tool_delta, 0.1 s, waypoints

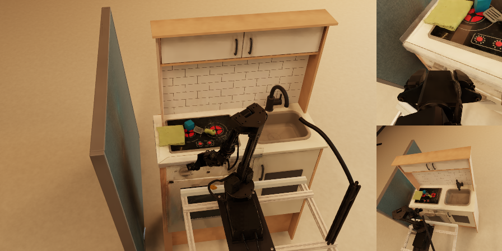R 21 1014 919, -54 68 50, 78 19 59, 55. Camera 1094, 0 67 74, 100 0 0

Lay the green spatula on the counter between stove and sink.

R543514469486504468501
